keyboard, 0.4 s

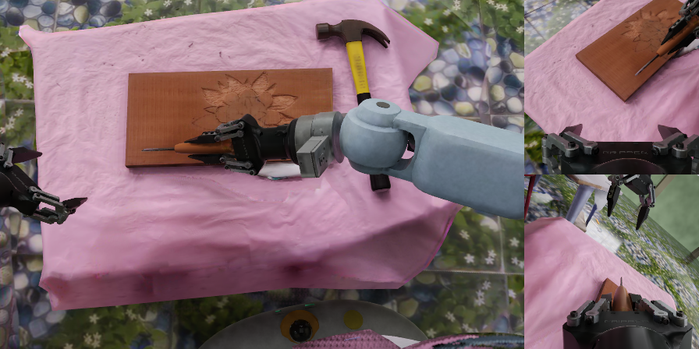R -111 871 296, -91 40 8, -21 -62 76, 24. L -302 843 242, 36 85 39, 73 0 -68, 103. Camera 957, 0 96 28, 100 0 0

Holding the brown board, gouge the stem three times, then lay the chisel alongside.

R> d12 f11 s25 k13 e8 j3 x24
